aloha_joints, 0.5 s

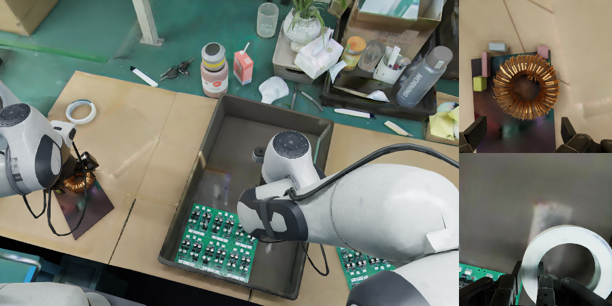R joints 18 13 10 -144 -4 156 20, 406 -76 59, 0 0 -100, 21 -98 0, 22. L joints 16 3 9 -161 -1 163 -21, 335 473 56, 0 0 -100, 74 -68 0, 88. Camera 76 -46 974, 45 11 -89, 25 -97 0
[0.285, 0.046, 0.161, -2.802, -0.022, 2.837, -0.363, 1.00, 0.320, 0.221, 0.172, -2.517, -0.076, 2.723, 0.349, 0.25]

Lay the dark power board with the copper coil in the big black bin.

[0.283, 0.168, 0.142, -2.781, -0.117, 2.938, -0.293, 1.00, 0.324, 0.286, 0.164, -2.503, -0.104, 2.767, 0.370, 0.00]
